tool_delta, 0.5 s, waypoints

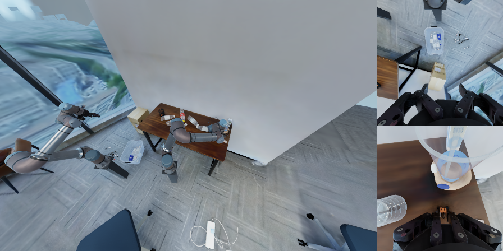R 387 1106 780, 12 98 18, 84 0 -54, 18. L -1076 863 875, 4 88 48, -100 1 6, 87. Camera 1125, 0 76 65, 100 0 0

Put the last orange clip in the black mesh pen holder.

R516486442501499500482 L500500500500500500501
